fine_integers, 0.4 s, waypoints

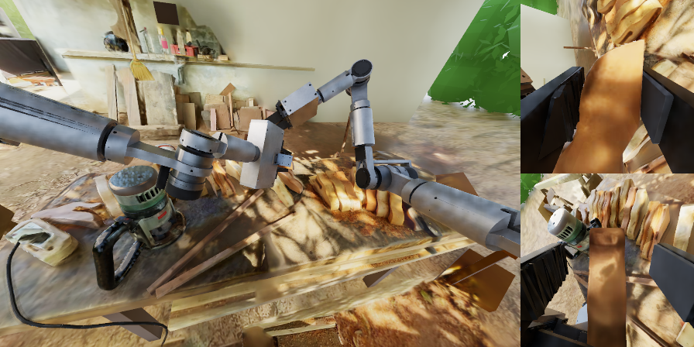R 723 -122 311, 7 80 -59, 71 -45 -53, 72. L 639 -167 254, 55 -66 -50, -50 21 -84, 40. Base. Head -10 37. Camera 252 -11 510, 78 -18 -60, -17 -98 7
72349,-12177,31064,-20936,-8379,-5081,7157,63890,-16741,25411,-11607,22653,-14326,4009,0,0,0,-1685,6410

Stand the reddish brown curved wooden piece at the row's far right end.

72166,-8466,28047,-20864,-8324,-5002,7200,63897,-16707,25412,-11625,22650,-14324,2885,1,2,5,-1661,6384
